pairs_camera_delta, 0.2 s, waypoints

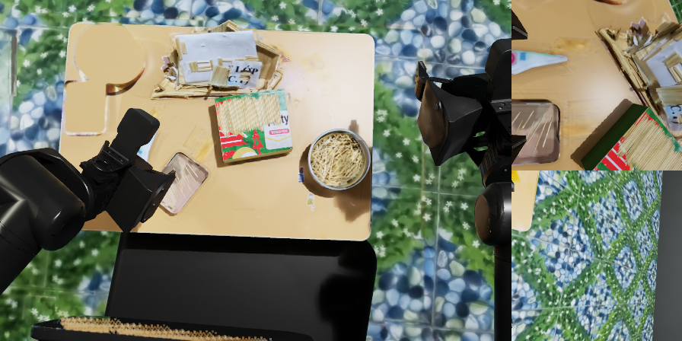R 308 -178 811, -9 -75 66, 99 -11 1, 105. L -196 -19 961, 24 -25 94, 82 57 -6, 90. Camera 1012, 0 -10 -100

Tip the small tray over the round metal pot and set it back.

R: position x=+0 y=+0 z=+0 | L: position x=+6 y=+31 z=-3 rotation rx=+6.5 ry=+4.9 rz=-0.5 grip=+5
